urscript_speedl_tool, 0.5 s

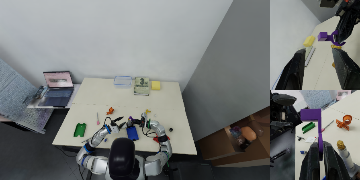R -34 835 347, -97 11 24, 26 45 86, 4. L -100 787 335, 81 10 57, 36 70 -62, 35. Camera 1021, -2 79 62, 100 2 0

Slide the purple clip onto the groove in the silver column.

speedl(in_tool([0.007, 0.008, 0.014, -0.01, 0.16, 0.08]), a=5) # right
rq_move(255) # right
speedl(in_tool([0.014, -0.004, 0.004, 0.03, 0.07, 0.12]), a=5) # left
rq_move(142) # left
